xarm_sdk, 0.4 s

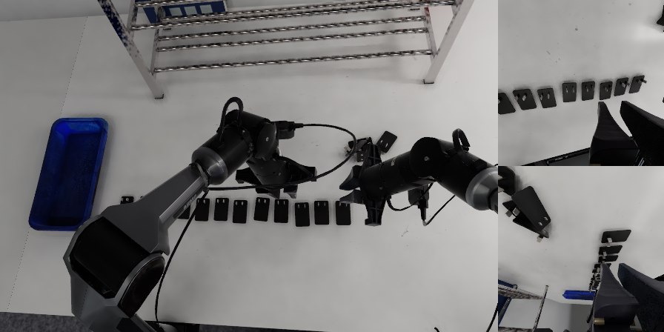R 279 -56 77, 7 52 -85, -100 4 -6, 20. L 280 63 88, -8 -19 -98, -6 -98 20, 26. Camera 22 20 823, 39 14 -91, 4 -99 -14
right.set_servo_cartesian([278.7, -55.9, 77.2, -175.8, 31.1, -89.9])
right.set_gripper_position(166)
left.set_servo_cartesian([280.4, 62.6, 88.3, 168.5, 3.6, -4.0])
left.set_gripper_position(222)

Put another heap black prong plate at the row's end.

right.set_servo_cartesian([287.1, -62.4, 80.8, -164.7, 26.0, -68.4])
right.set_gripper_position(174)
left.set_gripper_position(231)
